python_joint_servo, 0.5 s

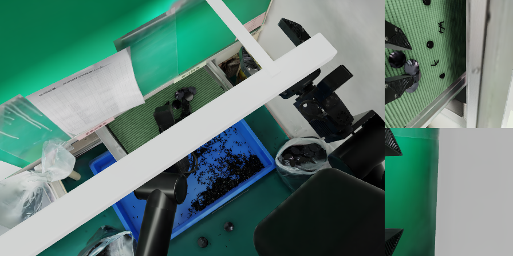R joints 24 -6 -3 -161 -5 32 0, 438 -223 609, 99 6 14, 5 -100 5, 103. L joints -22 17 -47 -89 46 23 21, 533 -61 215, 73 -45 -52, -40 -89 22, 42. Camera 172 120 1214, 25 -17 -95, -56 -83 0
right.servo_j([0.416, -0.099, -0.054, -2.802, -0.080, 0.561, 0.008])
right.gripper.move(0.103)
left.servo_j([-0.384, 0.291, -0.828, -1.546, 0.798, 0.409, 0.372])
left.gripper.move(0.042)

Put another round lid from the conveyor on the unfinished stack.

left.servo_j([-0.515, 0.246, -0.939, -1.495, 0.775, 0.572, 0.520])
left.gripper.move(0.043)
